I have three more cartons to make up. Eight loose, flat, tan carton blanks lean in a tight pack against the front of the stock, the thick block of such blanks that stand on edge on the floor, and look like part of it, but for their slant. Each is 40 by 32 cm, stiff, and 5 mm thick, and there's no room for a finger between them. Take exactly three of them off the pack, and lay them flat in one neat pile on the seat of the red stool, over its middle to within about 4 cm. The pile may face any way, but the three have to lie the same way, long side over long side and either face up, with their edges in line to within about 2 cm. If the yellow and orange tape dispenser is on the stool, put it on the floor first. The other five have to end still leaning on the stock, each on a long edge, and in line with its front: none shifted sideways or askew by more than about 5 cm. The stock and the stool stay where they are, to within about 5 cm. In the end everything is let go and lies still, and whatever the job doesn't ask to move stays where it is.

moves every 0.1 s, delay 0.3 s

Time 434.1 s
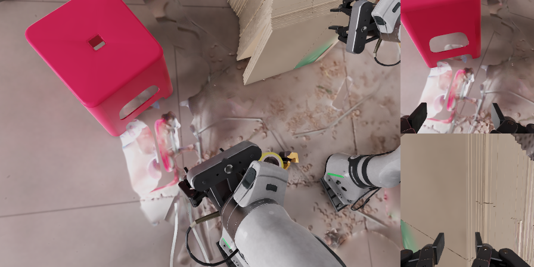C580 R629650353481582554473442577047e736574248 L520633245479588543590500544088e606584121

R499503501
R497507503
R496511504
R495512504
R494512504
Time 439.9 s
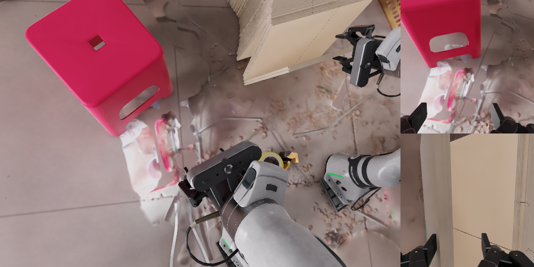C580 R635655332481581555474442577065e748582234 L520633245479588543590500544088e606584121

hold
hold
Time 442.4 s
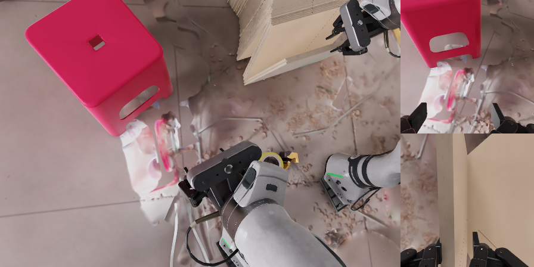C580 R633658336497600506467494594030e729574258 L520633245479588543590500544088e606584121

R502500503500501499484
R502500503500501499484
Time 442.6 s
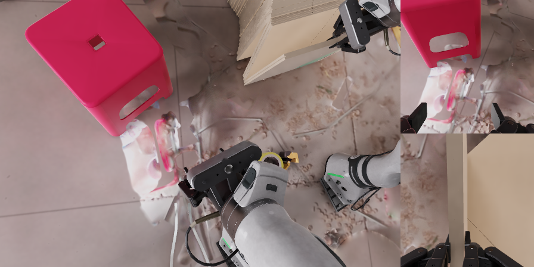C580 R633658336497600505467494594017e729573258 L520633245479588543590500544088e606584121

R502500503500501499484
R502500502
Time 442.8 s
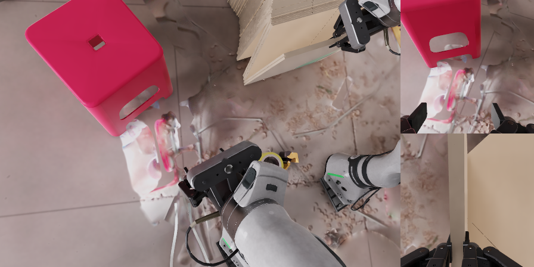C580 R633658336497600505467494594016e728573259 L520633245479588543590500544088e606584121

R502500502
R502500502
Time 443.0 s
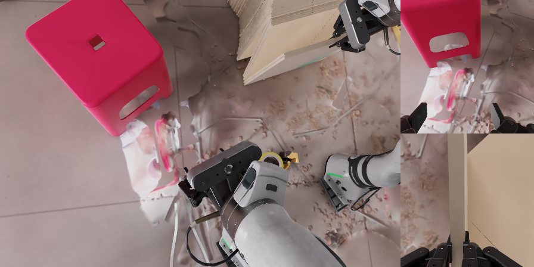C580 R633658336497600505467495594016e728573259 L520633245479588543590500544088e606584121

R502500501
R502500501
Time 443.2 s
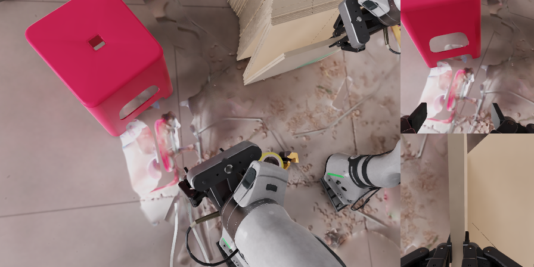C580 R633658336498600505467495594016e728573259 L520633245479588543590500544088e606584121

R502500501
R502500501
R502500501
R502500501
R502500501
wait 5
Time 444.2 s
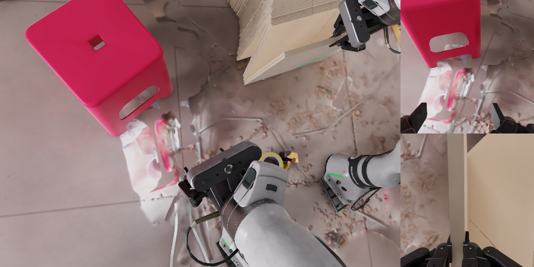C580 R634657337498600505468495595016e728573259 L520633245479588543590500544088e606584121

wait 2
R502495497 L500501493500499500500
R503489495501500500490 L501503487499497500500
R505472487502499501490 L498508469498493499500
R504457480504499502490 L495513452496488499500
R498436470506498506490 L483519437495482499500
R491422462507497509490 L472524429494477499500
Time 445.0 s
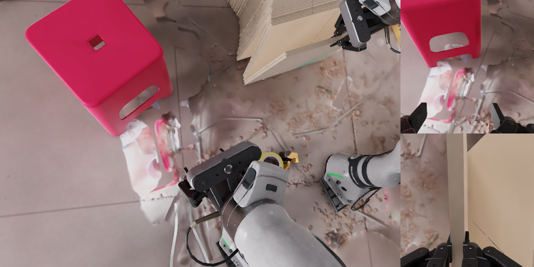C580 R636657336500600505468496595016e728572258 L520633244480589542589499545088e607584121

R486414456507496511490 L457529433494474499500
R483412453507495512490 L446532439493473498500
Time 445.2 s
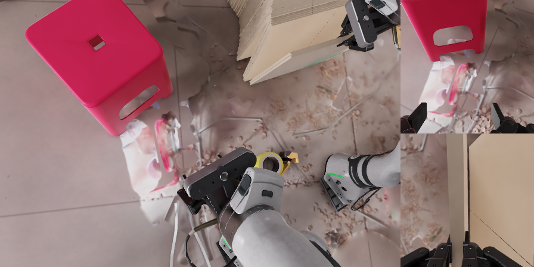C580 R638650334503600507469494595016e730572254 L518635237478590538586500551088e611587121

R480412453508495513490 L438533446493474497500
R477412454508495513490 L431533452493475496500
